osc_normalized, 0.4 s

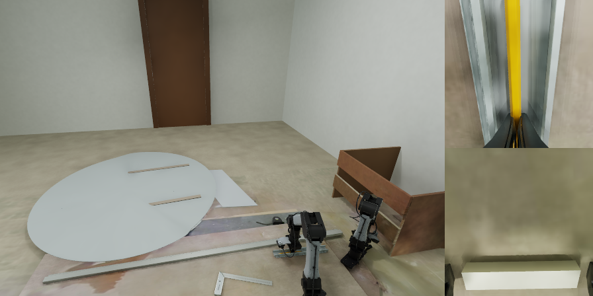R 37 -404 13, 0 0 -100, -77 63 0, 97. L 252 46 65, 0 0 -100, 87 -50 0, 6. Camera -350 1040 1242, 73 -55 -40, -60 -80 0

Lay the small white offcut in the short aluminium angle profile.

[0.003, 0.004, 0.023, 0.009, 0.006, 0.012, -0.35, -0.001, 0.002, 0.019, 0.003, 0.014, 0.001, 0.58]
